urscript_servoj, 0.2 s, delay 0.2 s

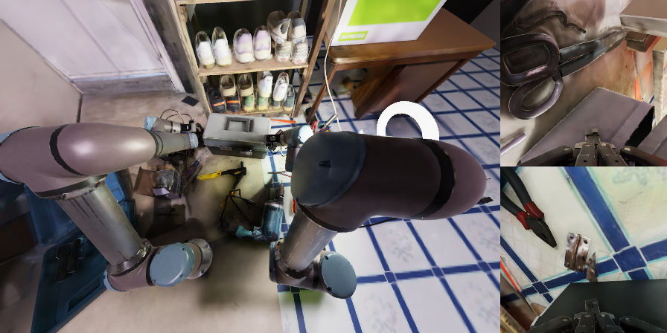R joints 84 -67 123 -177 -69 -67, 618 -89 90, 52 32 -79, -82 44 -36, 0. L joints 100 -54 103 -158 -137 130, 659 316 81, 33 -68 -65, 66 -33 68, 0. Camera 77 -3 770, 47 5 -88, 5 -100 -3
servoj([1.4715, -1.1764, 2.1514, -3.0948, -1.1978, -1.1716]) # right
rq_move(255) # right
servoj([1.7397, -0.9339, 1.7977, -2.7605, -2.3828, 2.2630]) # left
rq_move(255) # left

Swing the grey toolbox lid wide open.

servoj([1.4638, -1.2223, 1.8681, -2.3806, -1.1959, -1.1796]) # right
rq_move(254) # right
servoj([1.7173, -0.9642, 1.5420, -2.1145, -2.2781, 2.2521]) # left
